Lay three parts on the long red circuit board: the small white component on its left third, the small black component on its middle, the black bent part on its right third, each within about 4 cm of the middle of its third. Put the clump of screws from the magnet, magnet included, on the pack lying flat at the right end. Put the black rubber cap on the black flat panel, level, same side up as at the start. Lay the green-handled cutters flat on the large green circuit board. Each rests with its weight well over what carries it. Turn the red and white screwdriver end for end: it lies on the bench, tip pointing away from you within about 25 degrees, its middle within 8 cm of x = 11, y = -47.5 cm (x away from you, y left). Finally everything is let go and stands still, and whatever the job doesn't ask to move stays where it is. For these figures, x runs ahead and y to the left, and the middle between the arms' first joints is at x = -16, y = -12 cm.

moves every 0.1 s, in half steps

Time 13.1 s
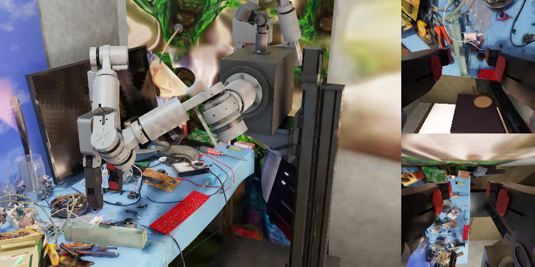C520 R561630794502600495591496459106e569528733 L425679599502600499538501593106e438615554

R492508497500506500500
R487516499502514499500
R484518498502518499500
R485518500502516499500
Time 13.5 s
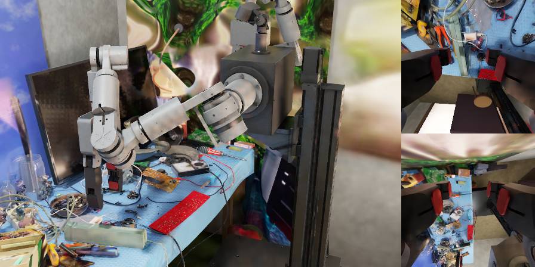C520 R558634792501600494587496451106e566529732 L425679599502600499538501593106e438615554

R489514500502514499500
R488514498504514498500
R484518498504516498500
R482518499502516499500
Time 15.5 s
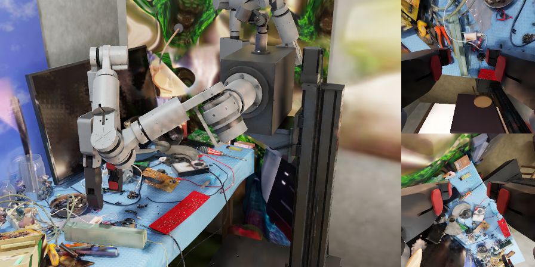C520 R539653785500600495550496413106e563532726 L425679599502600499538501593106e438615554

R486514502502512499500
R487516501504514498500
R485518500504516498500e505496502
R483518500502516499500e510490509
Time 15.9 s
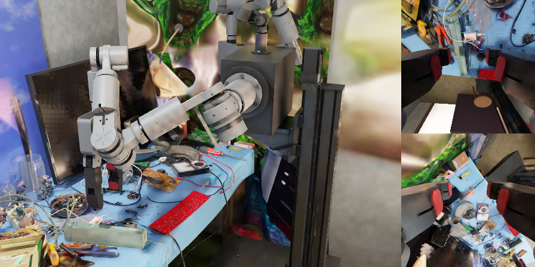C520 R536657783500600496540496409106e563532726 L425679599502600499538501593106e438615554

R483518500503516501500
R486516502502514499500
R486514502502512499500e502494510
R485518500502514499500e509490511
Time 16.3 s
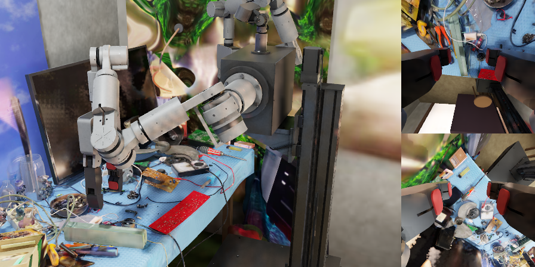C520 R532660782500600496530496405106e563531727 L425679599502600499538501593106e438615554

R480518499503516501500
R483518500502516499500
R486516502502514499500
R486516502502514499500e503494512
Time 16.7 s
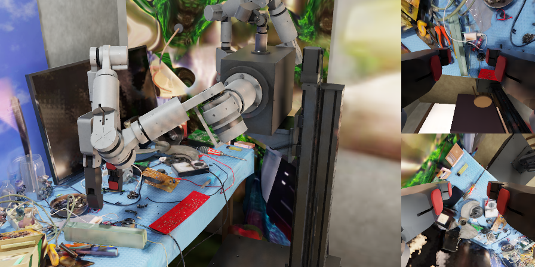C520 R529664780500600496520496402106e561532728 L425679599502600499538501593106e438615554

R483518500502516499500e506490515
R483518500502516499500
R484520502504516500500
R486516502504512500500
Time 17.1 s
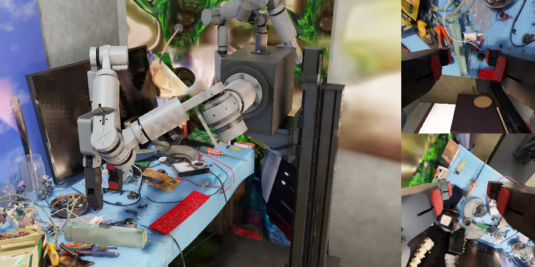C520 R525668779499600497509497400106e560531729 L425679599502600499538501593106e438615554

R486516503502512499500e500494515
R488520503502516499500e498490522
R486522503502518499500
R486524502502516499500
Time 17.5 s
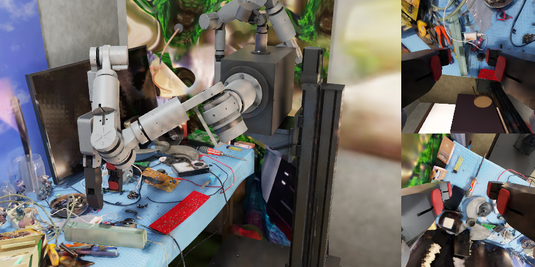C520 R522673778499600497497497400106e559531731 L425679599502600499538501593106e438615554

R492518501502512499500
R491518504502512499500e496498512
R491522504502516499500e496496517
R490526502503516501500
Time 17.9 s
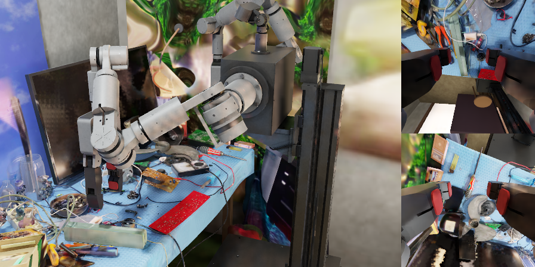C520 R520676777499600497488497401106e557531733 L425679599502600499538501593106e438615554

R489526505503516501500
R493520505502512499500
R496518506502512499500e493498514
R496520506502514499500e493496516
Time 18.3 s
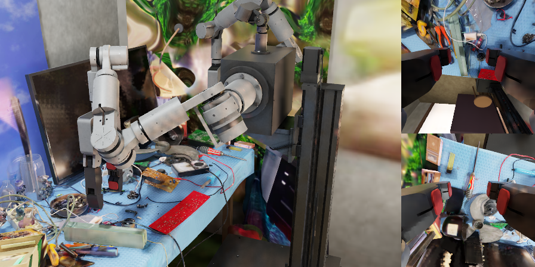C520 R518682776499600497477497403106e554533733 L425679599502600499538501593106e438615554

R496522506502512499500
R499520507504510498500
R497518508502510499500
R497514508502510499500e495498515
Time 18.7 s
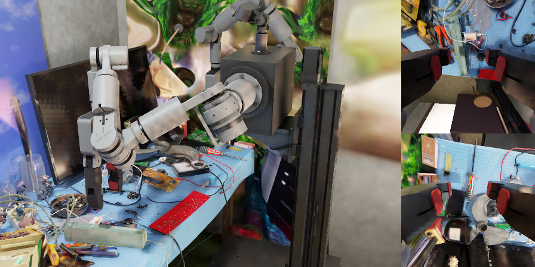C520 R518686776500600498470498405106e551534734 L425679599502600499538501593106e438615554

R498512505503508501500e500494515
R499510507503506501500
R497510508502506499500
R497512508502506499500
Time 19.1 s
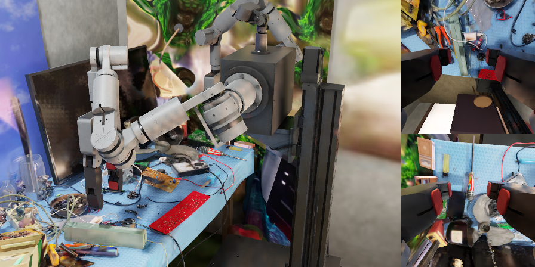C520 R518688775500600498465498406106e551533736 L425679599502600499538501593106e438615554

R499510507502506499500
R499508507
R499508507503504501500e500498511
R499508509503506501500e500496511
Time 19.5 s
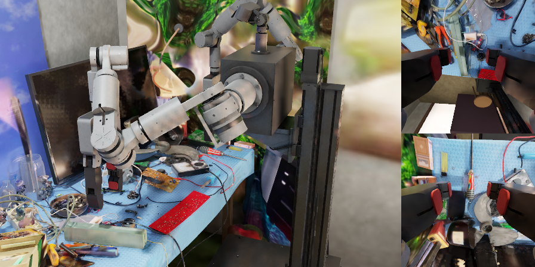C520 R517690776499600499461498408106e550534737 L425679599502600499538501593106e438615554

R497506510
R499504507502504499500
R499504509
R501504508
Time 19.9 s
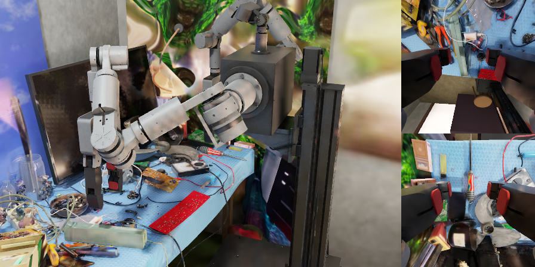C520 R517691775500600498459498409106e549534738 L425679599502600499538501593106e438615554

R500504506502502499500
R499504507
R499504509502504499500
R499506509
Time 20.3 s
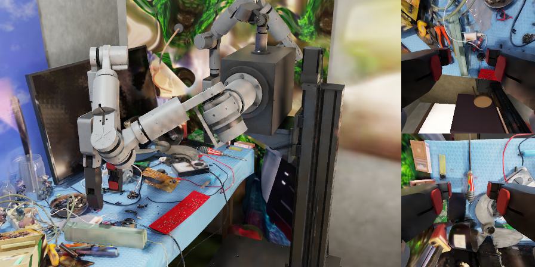C520 R517692775500600498457498410106e548534738 L425679599502600499538501593106e438615554

R499504507e499496509
R499504507503502501500e502496510
R499504509
R499504509502504499500
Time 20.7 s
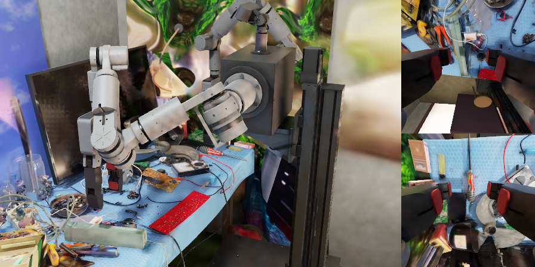C520 R517693775499600499456499410106e548534739 L425679599502600499538501593106e438615554

R499504509
R501502508
R500500506
R499500507
R499500509
R499500509
R499500509
R499498509
R499498507
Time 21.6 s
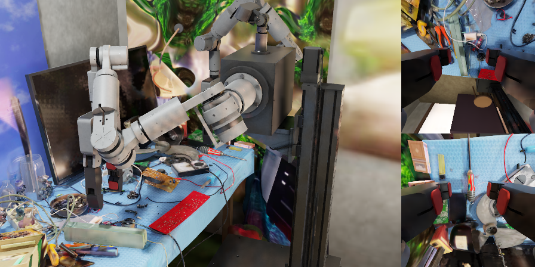C520 R517694775500600499455499411106e548535739 L425679599502600499538501593106e438615554

R500500504
R502500506
R500500504
R500500504
R500500504
R500500504
R500500504
R500500506
R500500506
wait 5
R499512498500498500500
R498522494500494500500
R498526494500494500500
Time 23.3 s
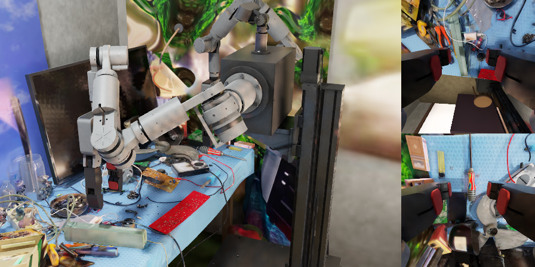C520 R516696776499600499457499410106e546536740 L425679599502600499538501593106e438615554

R500526494500494500500
R500526496500494500500
R498522496
R498516496500496500500
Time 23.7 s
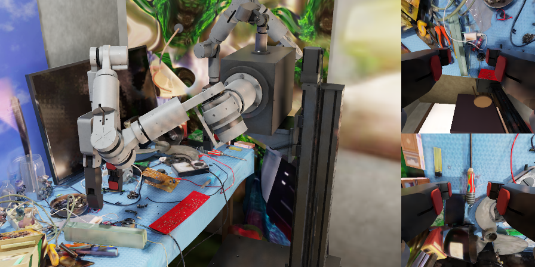C520 R516701775500600500460499408106e543537741 L425679599502600499538501593106e438615554

R501514497
R499514498
R499516498
R499514498500498500500
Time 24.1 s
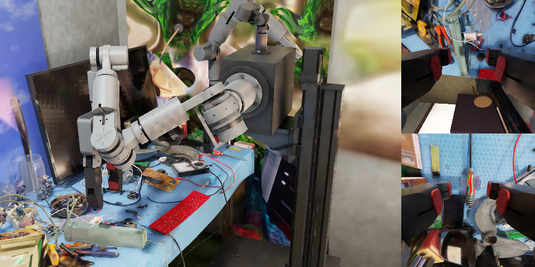C520 R516704774500600500461500408106e541539742 L425679599502600499538501593106e438615554

R499512498
R499510498
R502510499500498500500
R502510499
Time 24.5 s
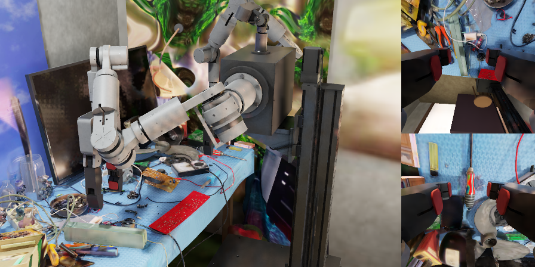C520 R516706774500600500462500407106e540540743 L425679599502600499538501593106e438615554

R500508500
R499508498
R499506498
R498506501
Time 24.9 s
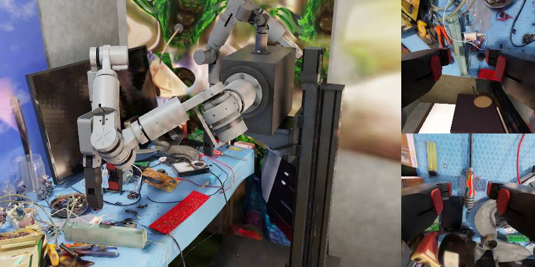C520 R516708774500600500462499407106e539540743 L425679599502600499538501593106e438615554

R498506501
R500504500
R500504500
R500504500
